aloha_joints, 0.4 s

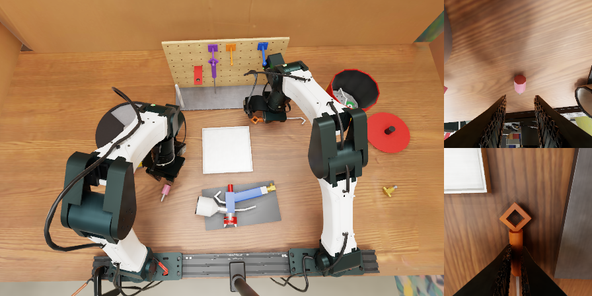R joints 13 138 111 -63 -5 -78, 449 -132 14, -2 9 -100, 100 1 -2, 13. L joints -13 111 72 -75 -3 6, 238 200 56, -39 13 -91, -34 -94 1, 36. Camera 68 26 801, 34 0 -94, -3 -100 -1
[-0.233, 1.934, 1.252, -1.311, -0.045, 0.104, 0.37, 0.232, 2.416, 1.946, -1.099, -0.087, -1.361, 0.14]

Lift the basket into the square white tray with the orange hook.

[-0.233, 1.934, 1.252, -1.311, -0.045, 0.104, 0.38, 0.208, 2.165, 1.624, -0.993, -0.087, -1.378, 0.00]
